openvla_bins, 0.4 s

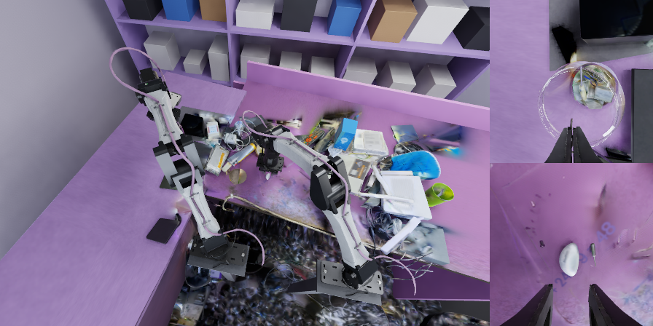R 101 41 927, 1 54 84, 97 21 -14, 24. L -304 -163 851, -18 18 97, 94 31 12, 1. Camera 831, 0 -53 -85

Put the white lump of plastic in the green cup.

128 138 143 128 128 128 73 128 130 138 128 128 128 0
